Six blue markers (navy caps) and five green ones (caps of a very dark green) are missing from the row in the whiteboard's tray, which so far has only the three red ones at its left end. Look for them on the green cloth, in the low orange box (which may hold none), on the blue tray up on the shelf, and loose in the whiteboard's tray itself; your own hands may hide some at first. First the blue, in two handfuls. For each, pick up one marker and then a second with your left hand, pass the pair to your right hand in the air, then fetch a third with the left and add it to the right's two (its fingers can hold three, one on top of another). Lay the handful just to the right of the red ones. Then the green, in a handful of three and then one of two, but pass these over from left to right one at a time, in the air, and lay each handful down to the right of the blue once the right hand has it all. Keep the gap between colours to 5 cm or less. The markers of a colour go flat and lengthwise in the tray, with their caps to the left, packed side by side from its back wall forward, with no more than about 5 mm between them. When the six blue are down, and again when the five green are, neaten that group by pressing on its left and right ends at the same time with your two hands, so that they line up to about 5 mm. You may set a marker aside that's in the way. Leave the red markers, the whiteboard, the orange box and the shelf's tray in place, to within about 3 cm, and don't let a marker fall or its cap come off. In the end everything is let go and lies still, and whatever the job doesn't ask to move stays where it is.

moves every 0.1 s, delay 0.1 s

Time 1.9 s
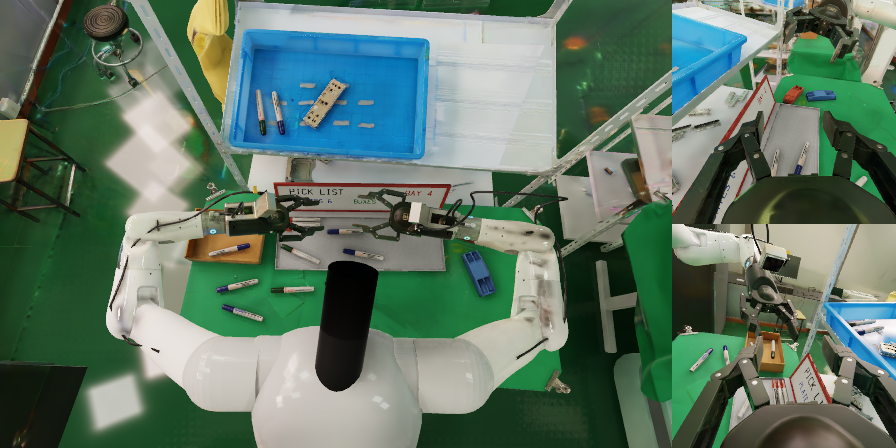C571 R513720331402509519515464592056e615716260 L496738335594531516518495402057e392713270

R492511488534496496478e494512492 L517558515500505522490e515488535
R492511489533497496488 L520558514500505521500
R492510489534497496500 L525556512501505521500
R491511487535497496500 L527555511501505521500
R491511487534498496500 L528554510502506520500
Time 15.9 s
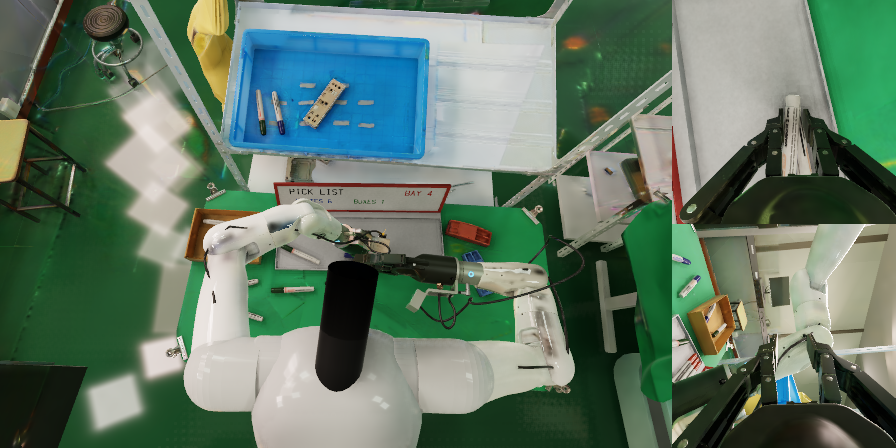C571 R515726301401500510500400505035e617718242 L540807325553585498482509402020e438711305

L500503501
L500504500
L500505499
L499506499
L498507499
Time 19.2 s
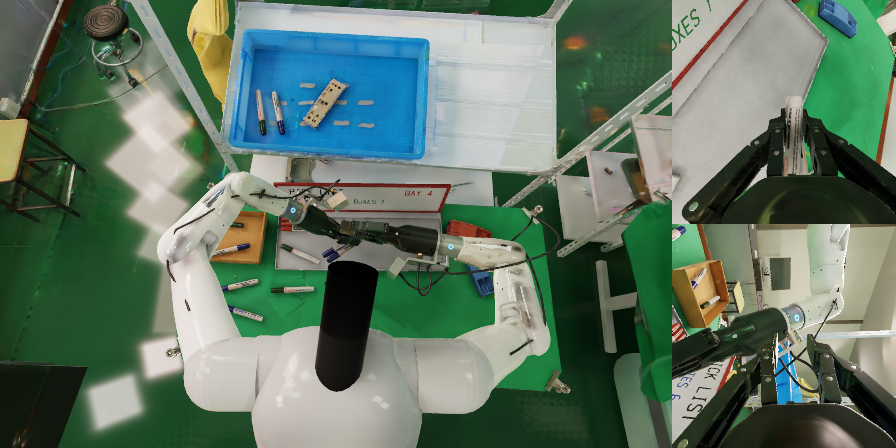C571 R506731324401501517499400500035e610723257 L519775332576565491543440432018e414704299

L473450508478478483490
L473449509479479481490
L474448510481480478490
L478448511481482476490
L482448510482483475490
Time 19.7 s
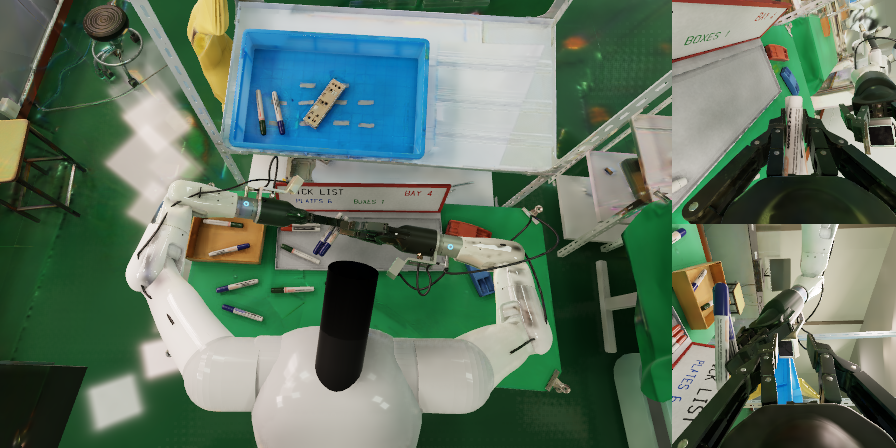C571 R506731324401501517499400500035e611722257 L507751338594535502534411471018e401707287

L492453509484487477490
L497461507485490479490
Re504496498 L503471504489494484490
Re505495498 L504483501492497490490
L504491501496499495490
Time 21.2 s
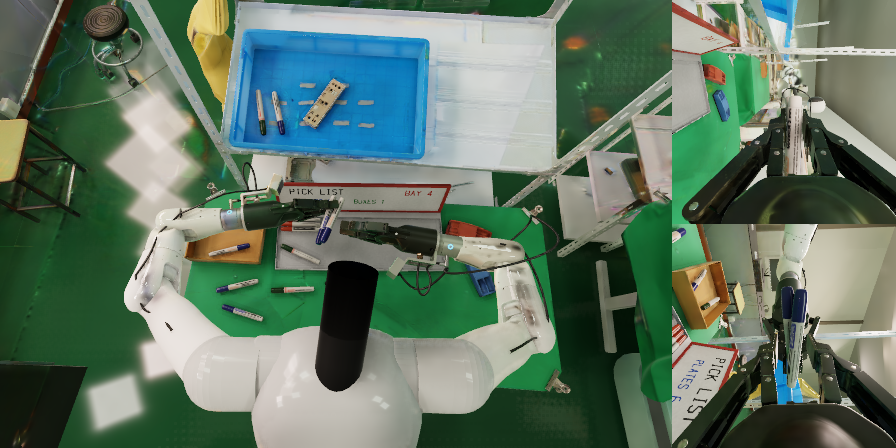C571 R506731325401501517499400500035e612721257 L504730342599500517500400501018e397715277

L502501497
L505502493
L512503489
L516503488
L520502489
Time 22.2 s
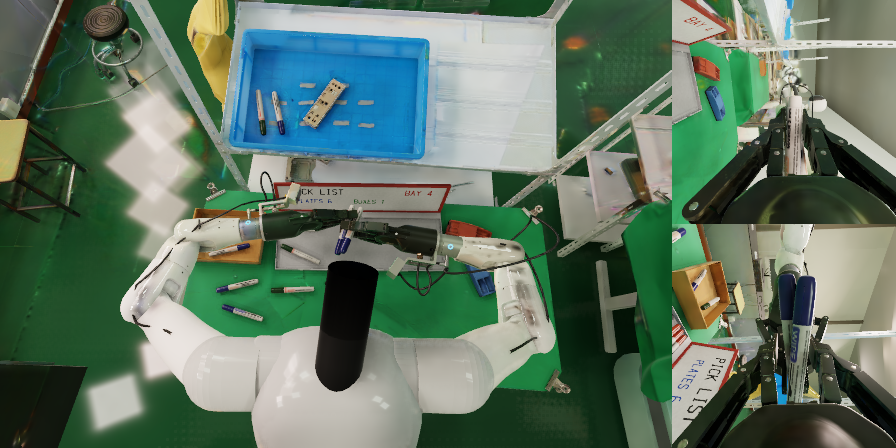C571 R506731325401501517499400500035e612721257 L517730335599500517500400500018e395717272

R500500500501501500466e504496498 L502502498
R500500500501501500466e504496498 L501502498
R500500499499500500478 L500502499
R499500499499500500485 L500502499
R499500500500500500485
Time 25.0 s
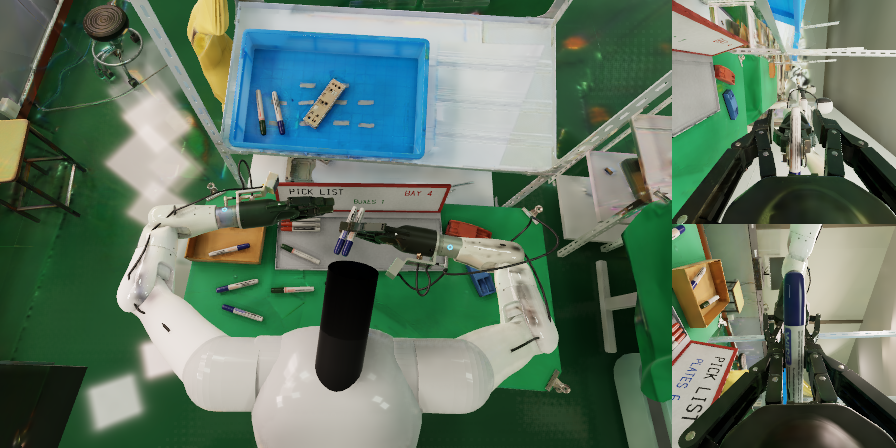C571 R506731325402501518499400499017e613720257 L498729347598510518511401500046e395706279

L467480552506494525500
L467476557509491528500
L467476558509490529500
L464480557510488531500
L464481558510487532500
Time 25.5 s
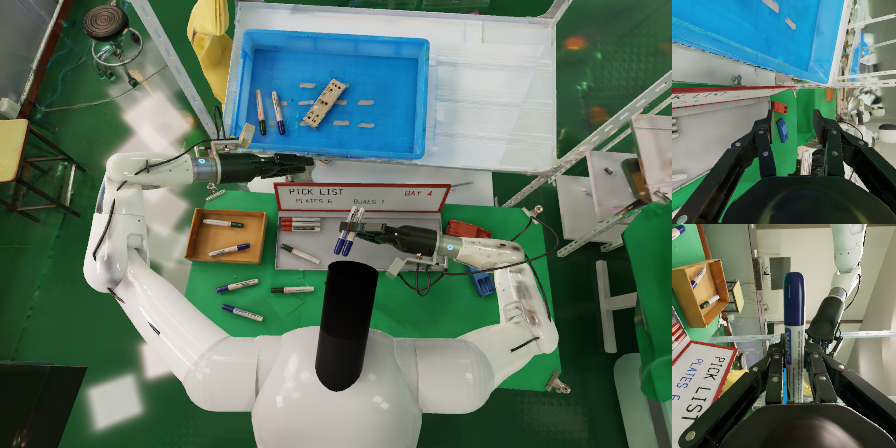C571 R506731325402501518499400499017e613720257 L482722371581548533552415497046e394681288

L466488558511486533500
L468495560510485533500
L472505560510486533500
L474510560511485532500
L479514554511487528500
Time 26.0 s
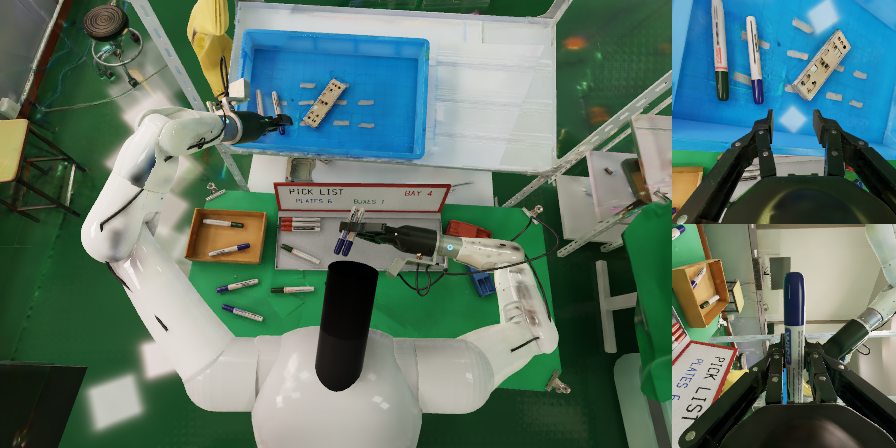C571 R506731325402501518499400499017e613720257 L464721401531575559590457509046e408658297

L481513549512489525500
L487510535509492518500
L493509522506496513500
L496502512503498506500
L499501504
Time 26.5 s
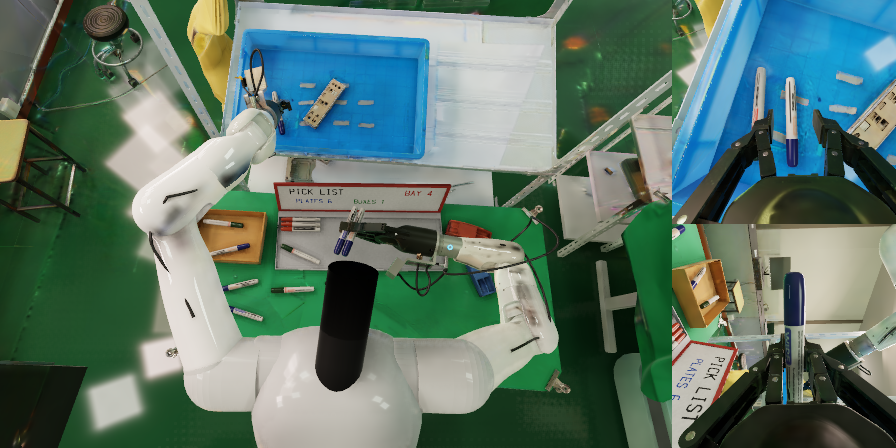C571 R506731325402501518499400499017e613720257 L456726419496570572597486520046e426655306

hold
hold
hold
hold
L501501503500500499484
L500502505500500499484
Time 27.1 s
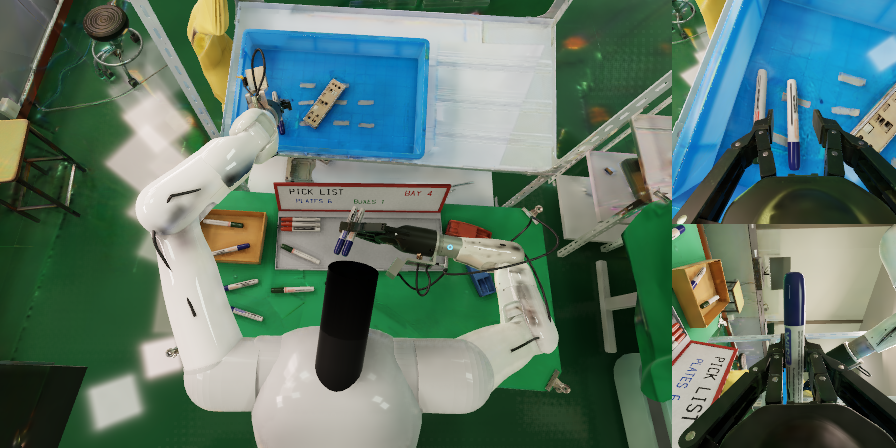C571 R506731325402501518499400499017e613720257 L456726420495569572597486520045e427655307

L500504505500500500489
L501504505
L501504506
L500504505
L500504505
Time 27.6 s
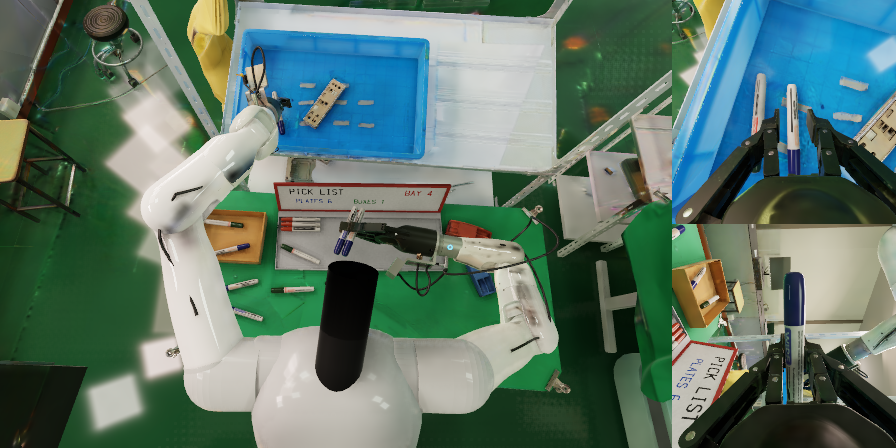C571 R506731325402501518499400499017e613720257 L456728422495569572597486520032e429656308

L500504506
L500504505
L502504505
L501504506
L501504505
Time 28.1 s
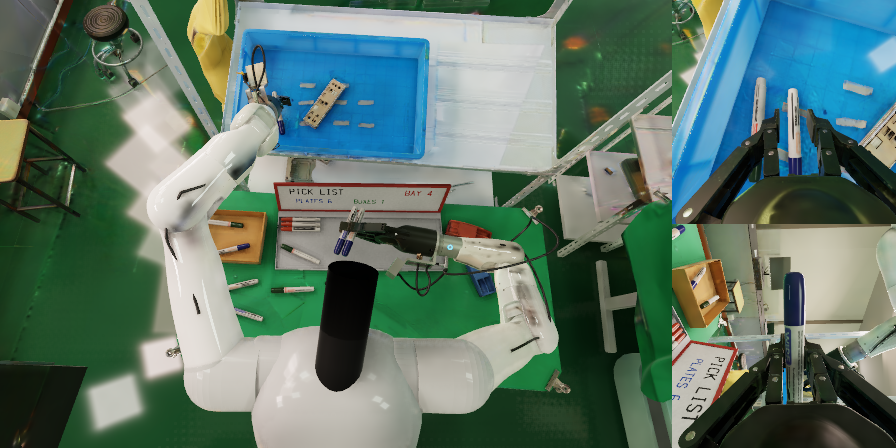C571 R506731325402501518499400499017e613720257 L455730426495569572597487520032e431658309

L501504505
L501504506
L501504505
L502505503
L502507502
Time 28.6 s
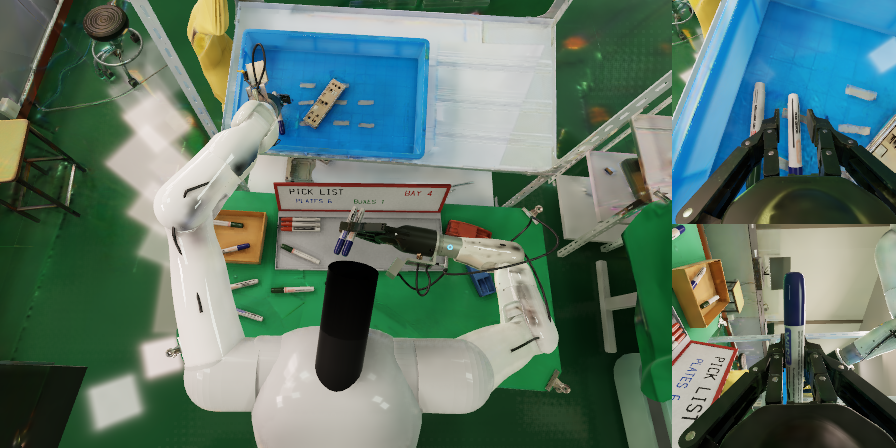C571 R506731325402501518499400499017e613720257 L455731428495569572597486520032e432660310

L502508501
L501508501
L501508501
L501508501
L501508501e501510502
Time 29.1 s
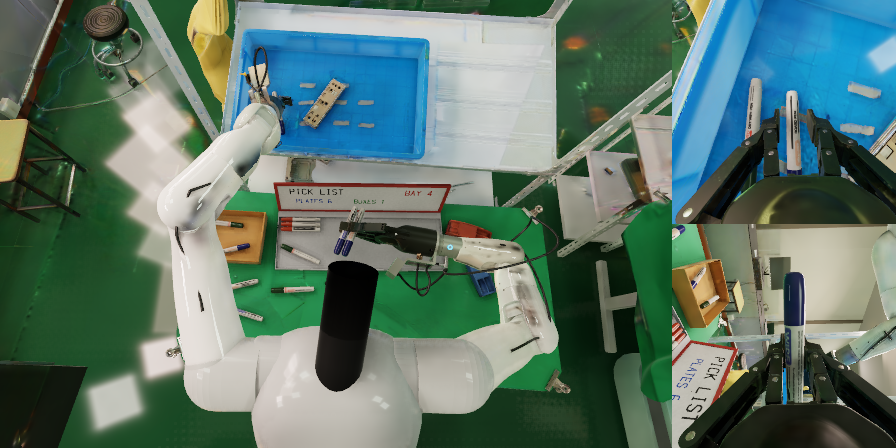C571 R506731325402501518499400499017e613720257 L456735429495569572597486520032e433662310

L501508502e501511502
L500508501
L499506500
L501505501
L501505501
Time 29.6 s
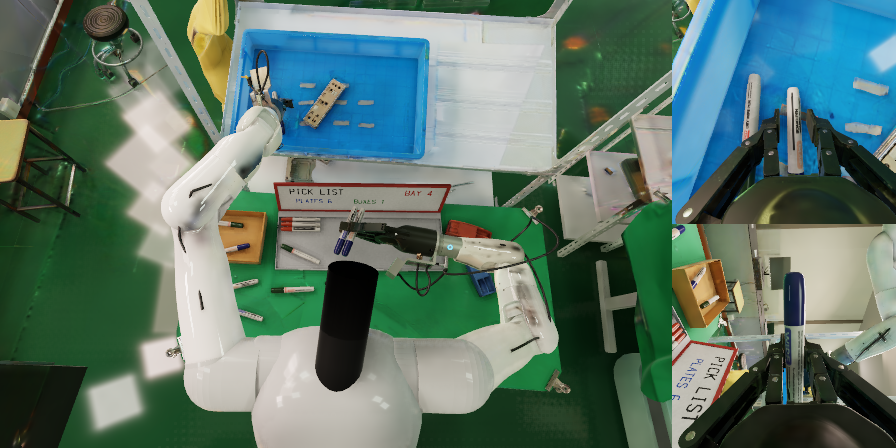C571 R506731325402501518499400499017e613720257 L456738429495569572597486520032e433665311

L501506501
L501507500
L501509499
L500511499
L500500500500500500500
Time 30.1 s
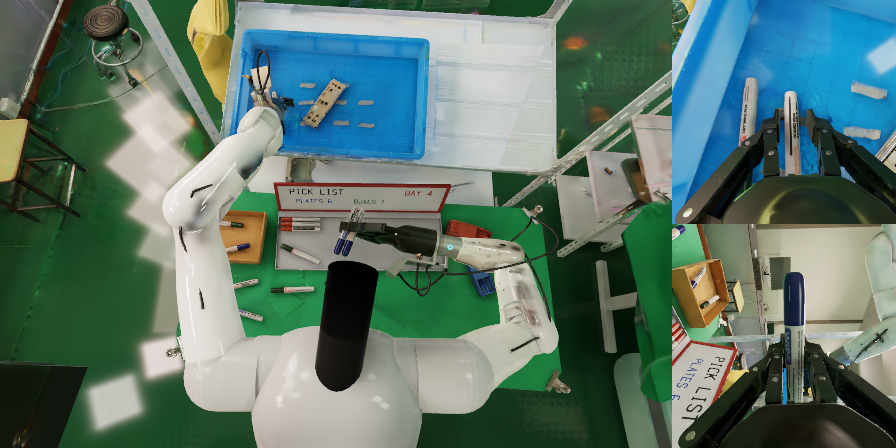C571 R506731325402501518499400499017e613720257 L456738431495568573597486519032e433666311

L500500500
hold
hold
L500502499500500500469
L500502499500500500469
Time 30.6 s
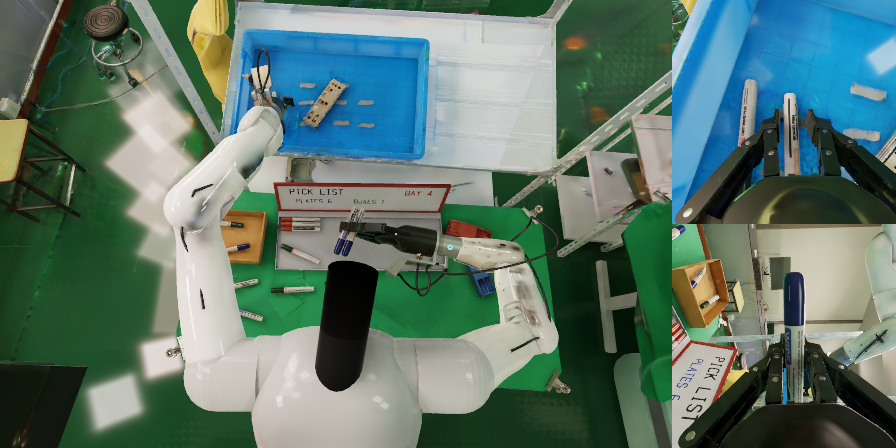C571 R506731325402501518499400499017e613720257 L456738431495568573597486519027e434666311

L499501499500500500480
L499501499500500500485
L499502499500500500485
L499501500500500500485
hold
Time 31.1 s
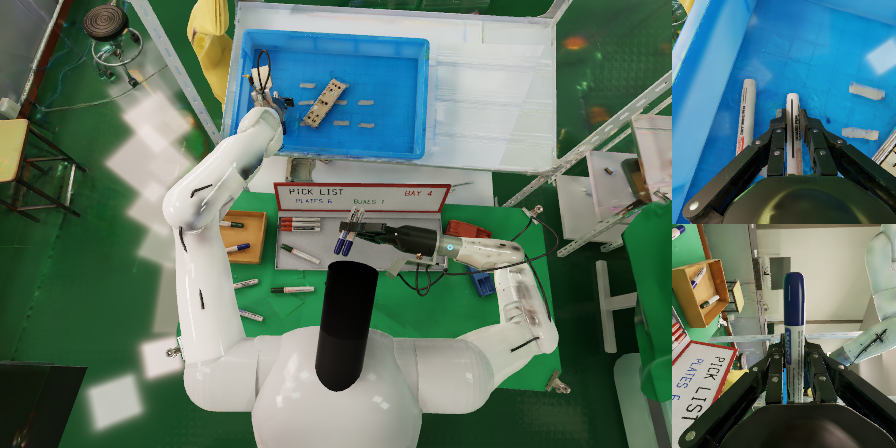C571 R506731325402501518499400499017e613720257 L457738431496568573597486519016e433666311

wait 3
L499495499
L498490497
L498477493499500499490
L501464492500501498490
L508456484499504491490
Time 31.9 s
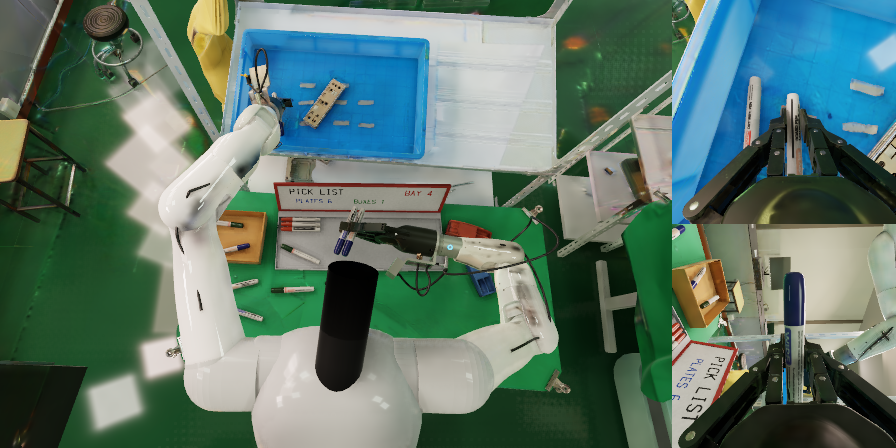C571 R506731325402501518499400499017e613720257 L456734429496569572597486519016e431663310

L514458474497508486490
L519464463496511479490
L527473453494513474490
L526486446493513471490
L528493444493514469490
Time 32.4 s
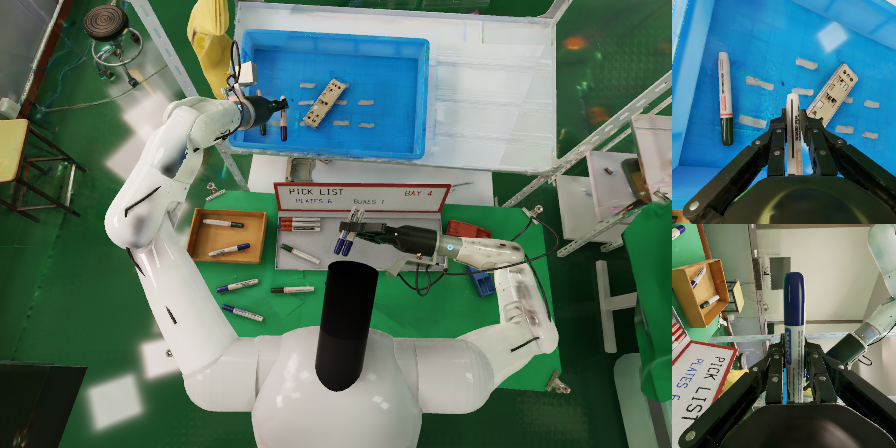C571 R506731325402501518499400499017e613720257 L467719410532570564590456503016e412661301

L526503442492513470490
L527502443493512471490
L530504443494512473490
L530505443494511473490
L530508443494509474490
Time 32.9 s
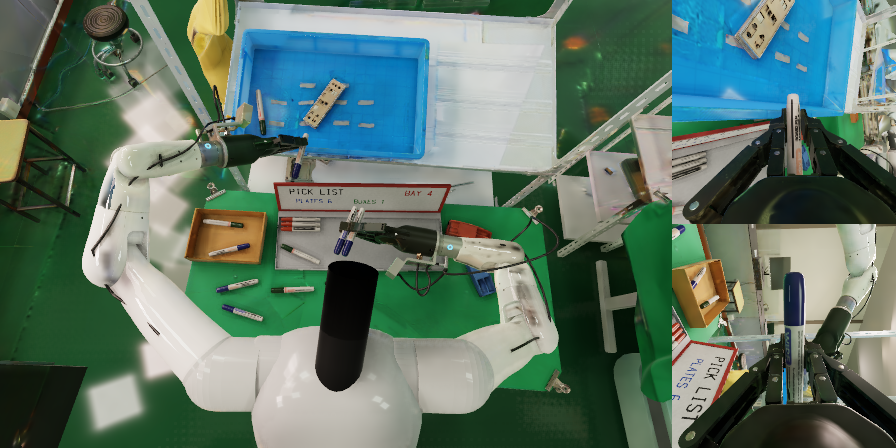C571 R506731325402501518499400499017e613720257 L484721378580545541552415491016e393684286

L528511444493508475490
L526513445493507476490
L525515445493506477490
L524514449494504480490
L524511455494503482490
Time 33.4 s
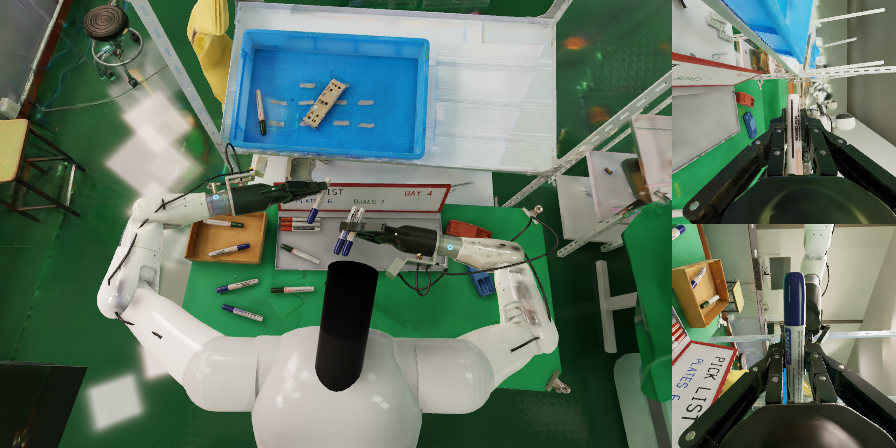C571 R506731325402501518499400499017e613720257 L497728351595515527517402496016e390705274

L518506470496502487490
L512503480497501492490
L506497492500500496490
L502498499e503507497
L500497503e503505499
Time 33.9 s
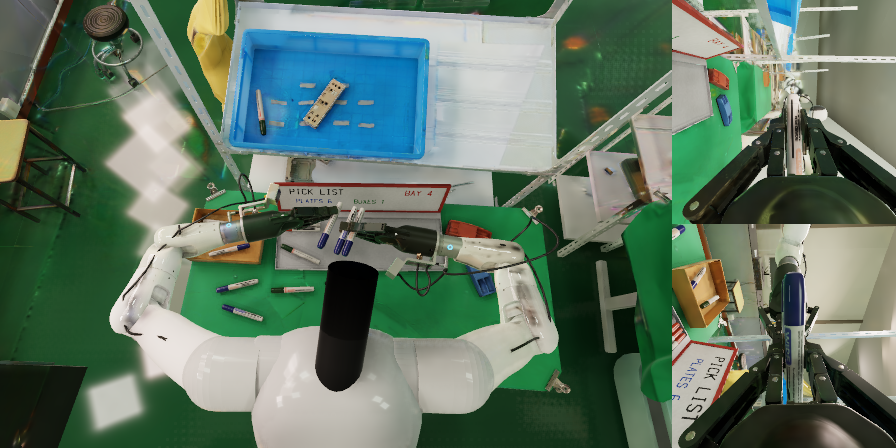C571 R506731325402501518499400499017e613720257 L503732339597501524501400501016e392716266

L501498501
L501498501
L501497502
L500497501
L500498501
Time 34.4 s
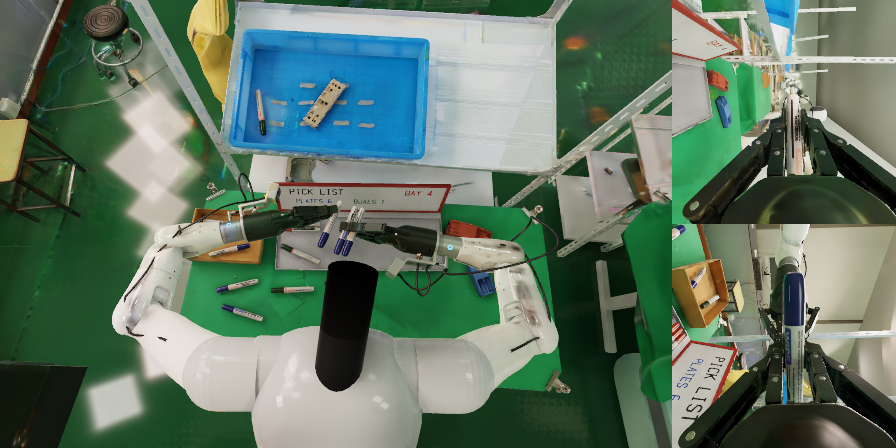C571 R506731325402501518499400499017e613720257 L504731339597501524501400501016e392717266

hold
hold
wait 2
R500500500500500500514 L506500498
R500500500499500500514 L511500496
R500500500500500500512 L515501493
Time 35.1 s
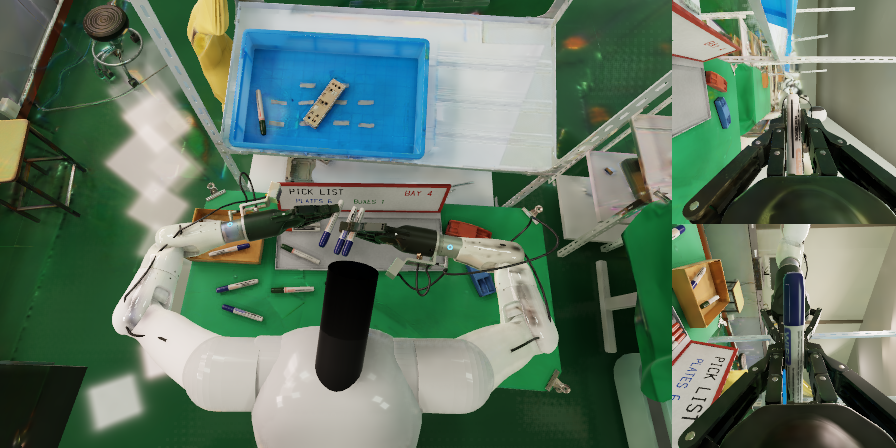C571 R506731325402501518499400500022e613720257 L505730339597501524501400500016e392717266

L518502492
L513502494
L507503497
R500500499500500500493 L502503499
R500500500500500500493 L501503498
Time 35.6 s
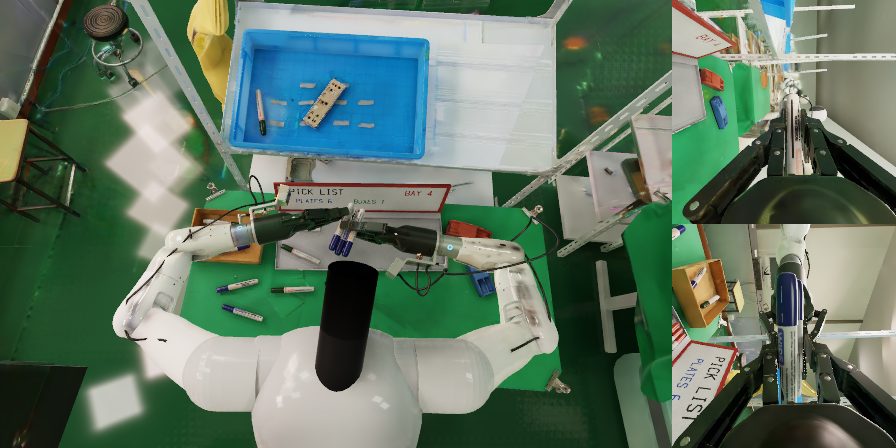C571 R506731325402501518499400500029e613720257 L511730337597500525500400500016e392718264

R500500500500500500494 L501503498
R500499500 L501503498
L500503498
L500503498
L499502500
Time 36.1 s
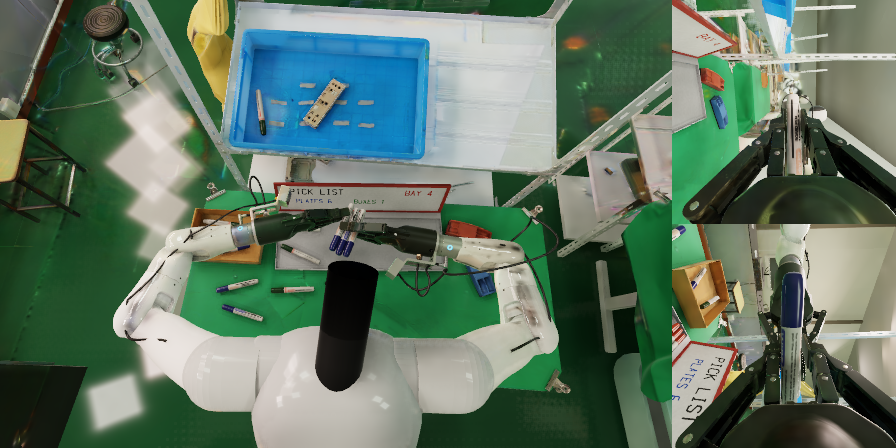C571 R506731324402501518499400499023e613720257 L511730337597501525500400500016e392719264

L497501501
R501500500500500500478 L498500501
R501500500500500500478
R500500500500500500485
R500500500500500500485
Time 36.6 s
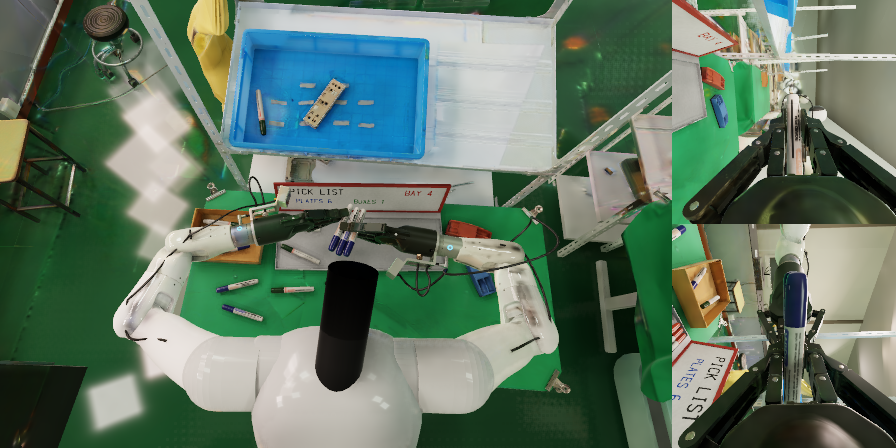C571 R506731325402501518499400499017e613720257 L511731336597501524500400501016e392719264

R500500500500500500485
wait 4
L499500500500500500531
L500500500500500500531
L500500500500500500526
L500500500500500500509
hold
hold
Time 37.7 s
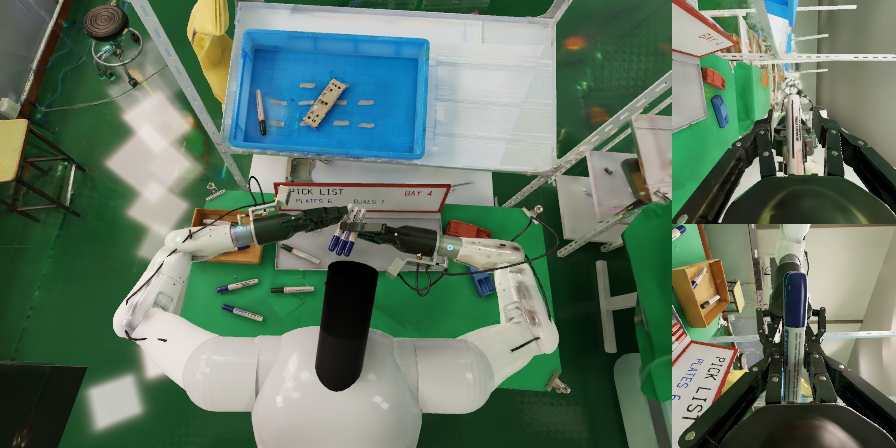C571 R506731325402501518499400499017e613720257 L510731337597501525501400501046e392718264

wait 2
L497500501
L495500502
L486500504
L479501506501500501500
R501505504498500498490 L472508500505503506500
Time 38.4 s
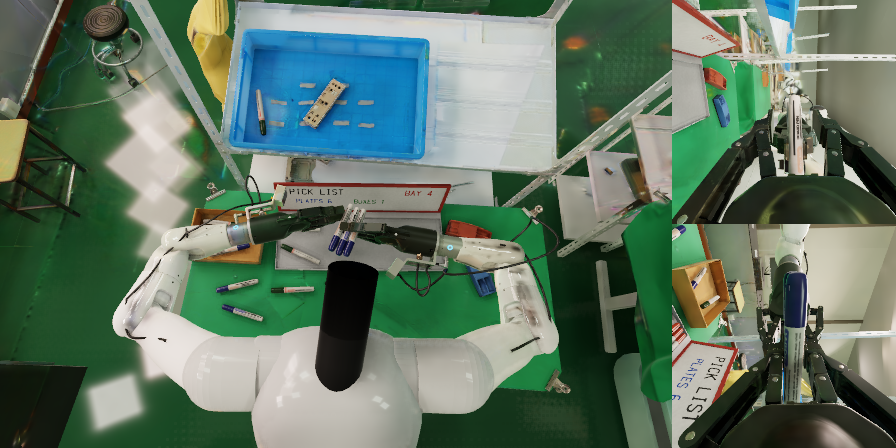C571 R506731325402501518499400499017e613719257 L507732338597501524501400501046e392717265

R502510507496500495490 L468513492510505510500
R504524516493500487490 L466524479515509515500
R506533523490501482490 L466532468519512518500
R509542532488503476490 L465536463521514519500
R510551534486504472490 L464538461521515520500
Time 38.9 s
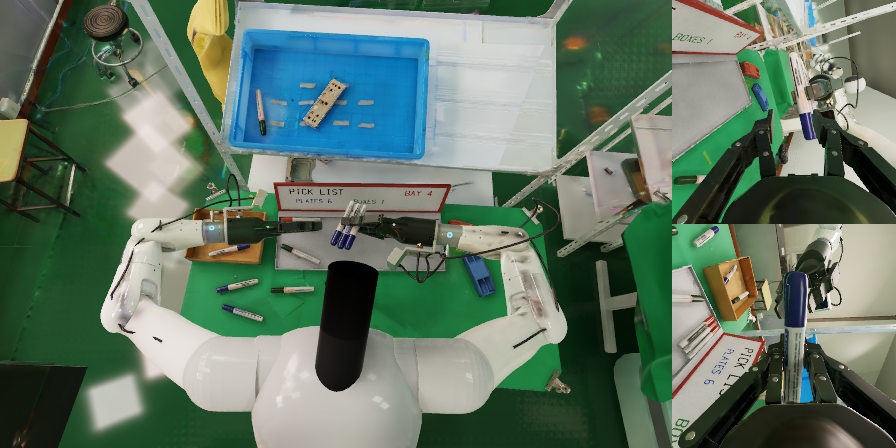C571 R508741332404523517479403514017e615712264 L491742328597519513522406473046e389710267

R511552536486506470490 L464538462520517520500
R511553535486508470490 L463538463520518519500
R509551531486511472490 L462539464519520517500
R508550528485514474490 L461539464518521516500e492480498
R506547521484518478490 L460537466518522515500e492480499
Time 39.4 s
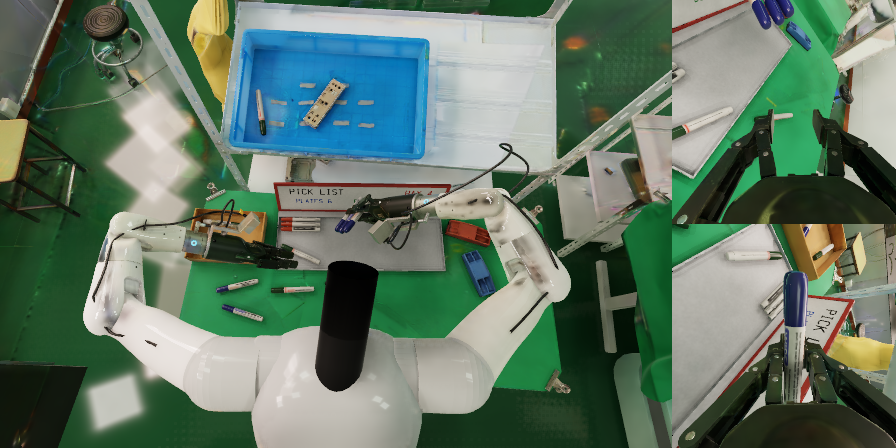C571 R514771350435575516442438553017e607696287 L471764306585552492531438428046e385702266

R505545517484521480490 L458536468517522515500
R503542509485524483490 L457536468516523514500
R501538506485526486490 L456536468515525512500
R500537501486527489490 L454535469513526511500
R499536500488530490490 L453533470512526511500
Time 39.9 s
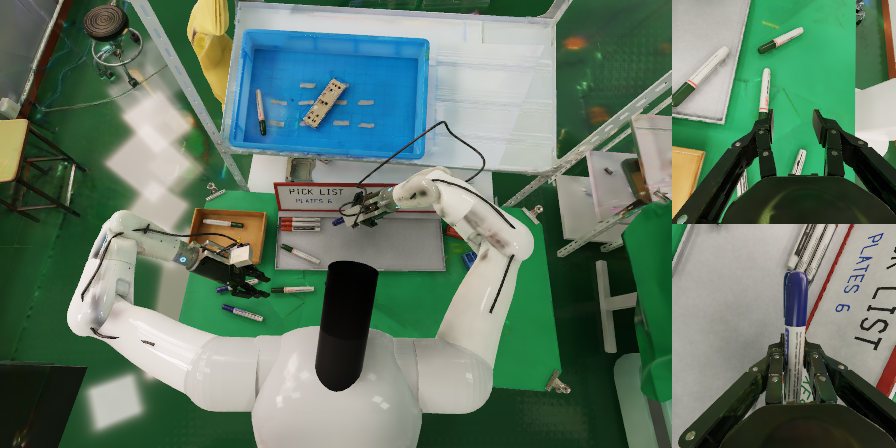C571 R516790355464592514462472588017e591691302 L452781291566572479507466406046e382695265

R499531498490526492490 L457529474511523510500
R499525498493521494490 L461527477510521508500
R501516499495514497490 L472520483506515505500
R499510499497507498490 L481513487503510504500e497490498
R500505500499504499490 L492506494502505502500e498490500
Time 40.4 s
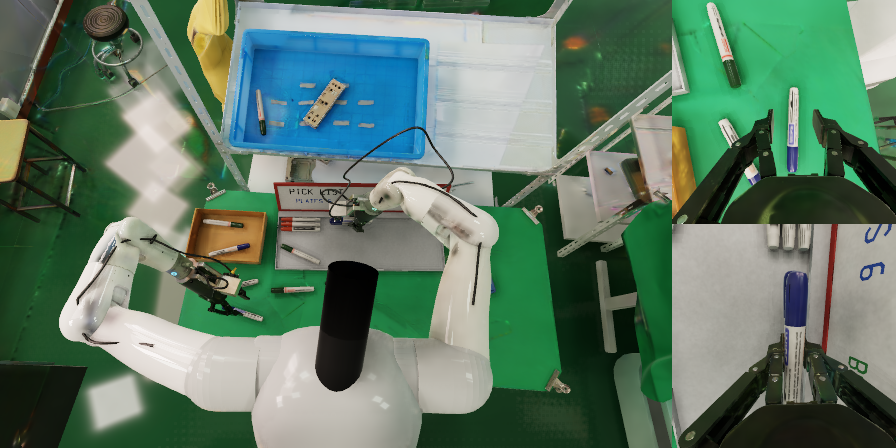C571 R516802354478597511498488599017e576693308 L433794279546584471475481405046e381693262

R498502499 L498501501
hold
hold
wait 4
R500503501
R500506501
